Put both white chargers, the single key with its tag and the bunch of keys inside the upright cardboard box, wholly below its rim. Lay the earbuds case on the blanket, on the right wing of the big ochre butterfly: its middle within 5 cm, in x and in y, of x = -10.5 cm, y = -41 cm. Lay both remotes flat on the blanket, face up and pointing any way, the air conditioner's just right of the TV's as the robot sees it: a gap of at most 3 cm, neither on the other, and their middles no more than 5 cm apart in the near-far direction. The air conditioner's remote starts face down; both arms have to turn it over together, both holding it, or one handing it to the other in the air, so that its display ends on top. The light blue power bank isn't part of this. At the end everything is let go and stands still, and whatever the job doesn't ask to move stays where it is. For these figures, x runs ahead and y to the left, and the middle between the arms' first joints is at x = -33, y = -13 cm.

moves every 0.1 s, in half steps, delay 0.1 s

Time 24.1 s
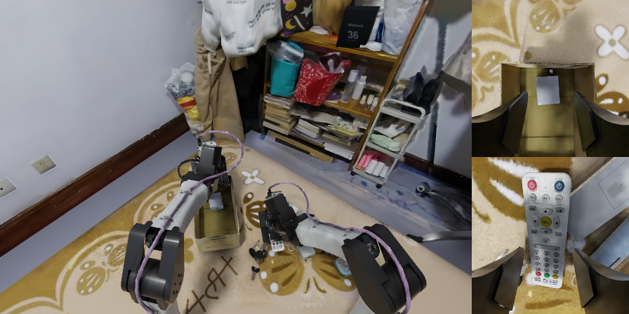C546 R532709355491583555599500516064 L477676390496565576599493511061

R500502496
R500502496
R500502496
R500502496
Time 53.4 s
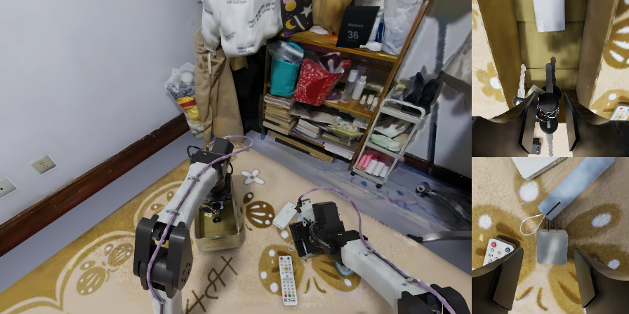C546 R555704342482584551594500534066 L481681364494595532599503511034

R509534497484502495500 L506590516508500498490
R506518502491502496500 L505564518511500498490
R507514504492502497500 L506560516509500497490
R506512506492502497500 L506560516508498498490
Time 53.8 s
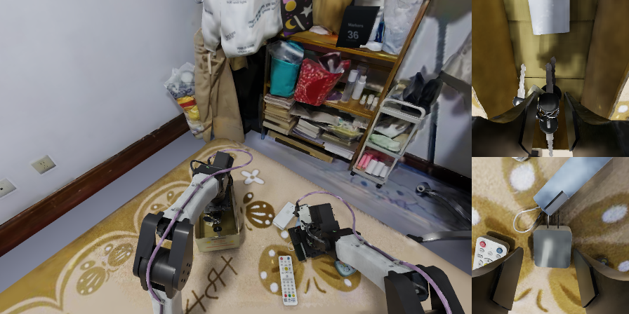C546 R556709339483588544594502533066 L481691364494594533599502511034

R505512508492502497500 L505562510
R505502510 L503562507
R504494512 L502560504
R503494509 L502560501
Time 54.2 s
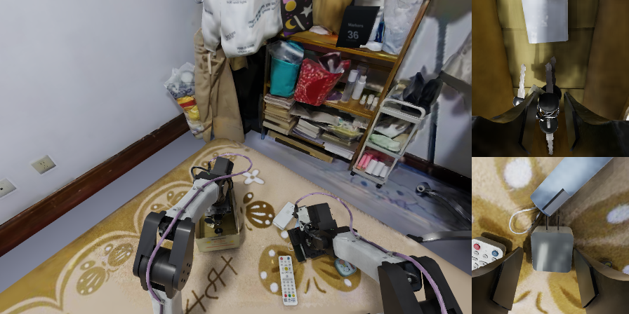C546 R556712339484590540594502533066 L481696366495593537599501511034

R503492509 L500552500
R503492509 L501552498
R503492509 L499554497
R503494507 L499560494493500503490
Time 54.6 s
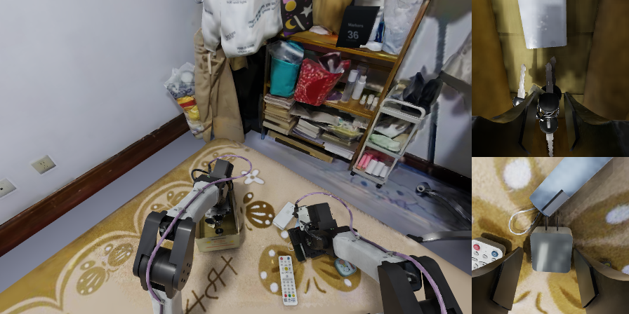C546 R556711340484590540595502533066 L482698367496592539599500511034

R502496504 L498564492492498502490
L498566492491498503490
L498562489491498503490
L498554489493498503490
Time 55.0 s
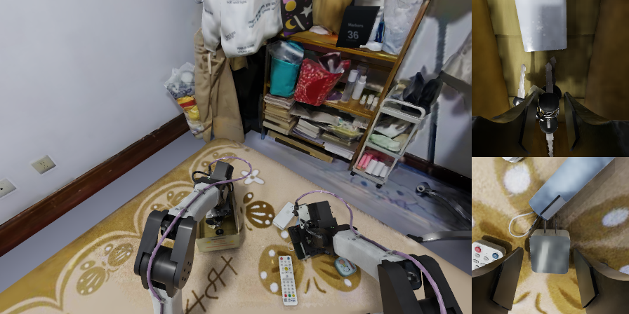C546 R556711341484590541595502532066 L482700367496592539599500511034

L498550489493500503490
L499546490493500503490
L498542492493498503490
L499542490493498503490
